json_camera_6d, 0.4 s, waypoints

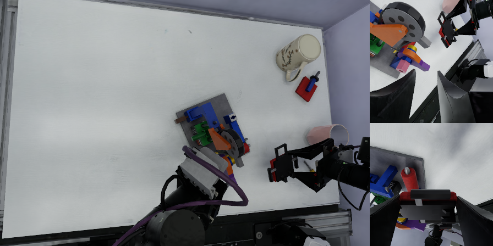R 332 123 659, -47 -15 87, 26 92 30, 72. L 72 117 446, 70 -44 57, 72 49 -50, 29. Camera 700, 23 -12 -97
{"right": {"position": [0.332, 0.123, 0.659], "rotation": [0.846, -0.362, 0.392, 0.257, 0.920, 0.296], "gripper": 0.072}, "left": {"position": [0.072, 0.117, 0.446], "rotation": [0.058, -0.751, -0.657, 0.716, 0.490, -0.497], "gripper": 0.029}}

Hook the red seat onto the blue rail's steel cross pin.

{"right": {"position": [0.285, 0.086, 0.592], "rotation": [0.799, -0.380, 0.466, 0.124, 0.862, 0.491], "gripper": 0.032}, "left": {"position": [0.111, 0.142, 0.441], "rotation": [0.048, -0.831, -0.554, 0.684, 0.432, -0.588], "gripper": 0.029}}
